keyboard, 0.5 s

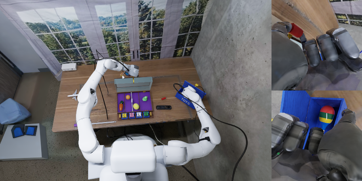R 507 1226 633, 72 65 -22, -2 -31 -95, 68, tips -53 -129 243, -50 -209 243, -15 -141 140, 8 -146 132, 23 -149 128. L -22 1086 794, -4 79 61, 100 0 7, 24, tips -60 144 230, -61 177 231, -27 144 136, -6 144 133, 13 147 129. Camera 1353, 0 86 51, 100 0 0

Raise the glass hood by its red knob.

R> d16 f15 w17 q2 j4 x10 thumb 1 -3 0 index 1 3 0 L> z18 thumb -4 -7 2 index -2 6 2
